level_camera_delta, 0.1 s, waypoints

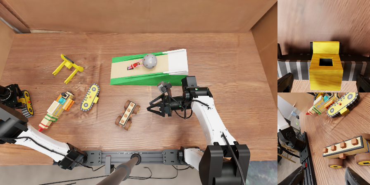R 52 667 165, -92 38 -2, 27 69 67, 43. L -610 779 224, 1 100 1, -42 0 91, 72. Camera 850, 0 95 33, 100 0 0

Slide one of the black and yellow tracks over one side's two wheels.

R502505497496501501501 L500499499499501501501
